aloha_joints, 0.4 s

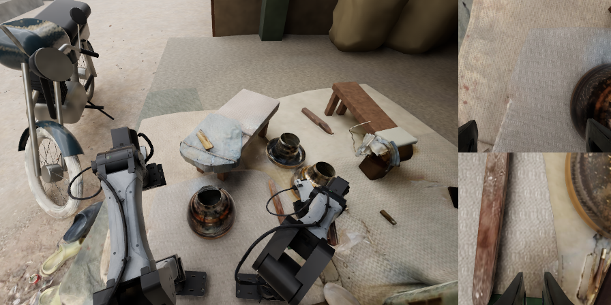R joints -41 77 49 -45 -20 -55, 245 -287 100, 44 7 -89, 29 -96 6, 15. L joints 23 68 83 -80 -2 -1, 220 247 266, 37 20 -91, 40 -91 -3, 79. Camera -120 -28 802, 67 3 -74, 5 -100 1
[0.394, 1.179, 1.441, -1.404, -0.039, -0.012, 0.81, -0.716, 1.338, 0.856, -0.779, -0.351, -0.966, 0.16]

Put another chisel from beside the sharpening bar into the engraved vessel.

[0.394, 1.179, 1.441, -1.404, -0.039, -0.012, 0.81, -0.911, 1.471, 0.846, -0.638, -0.488, -1.062, 0.16]
